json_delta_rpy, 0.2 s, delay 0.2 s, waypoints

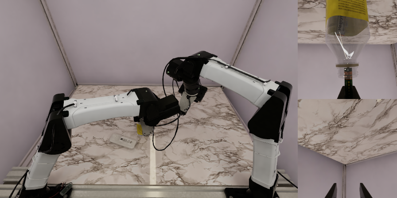R 344 -207 222, 42 -35 -84, 63 78 -1, 30. L 295 32 191, 79 20 -57, -23 97 2, 9. Camera -160 8 636, 76 -1 -65, 0 -100 2

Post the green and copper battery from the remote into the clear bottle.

{"right": {"position": {"x": -0.5, "y": -0.3, "z": -1.1}, "rotation": {"roll": 0.2, "pitch": 0.1, "yaw": -0.2}, "grip": 0.31}, "left": {"position": {"x": -1.0, "y": 0.7, "z": -0.2}, "rotation": {"roll": -0.6, "pitch": 0.3, "yaw": 0.1}, "grip": 0.32}}
